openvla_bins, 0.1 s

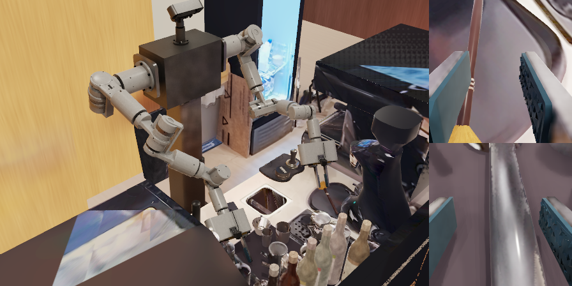R 100 425 1591, 36 88 -31, -86 19 -46, 52. L 461 175 1880, 14 98 -12, -98 11 -17, 30. Base. Camera 1282, 0 -83 -56

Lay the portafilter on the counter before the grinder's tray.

129 128 129 128 128 128 24 128 128 128 128 128 128 82 128 128 128
